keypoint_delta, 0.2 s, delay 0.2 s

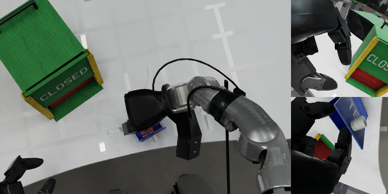R 2 894 156, 2 100 1, -90 3 -44, 31, tips -9 67 130, -6 106 128, -47 46 61. L -199 772 36, 38 74 55, 50 34 -80, 32, tips 1 -63 128, 1 -103 134, -43 -44 60. Camera 951, 0 97 24, 100 0 0

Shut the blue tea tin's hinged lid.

R547434450444497551433481541t500501500i500500500m500500500 L500500500503502495496497506t500500500
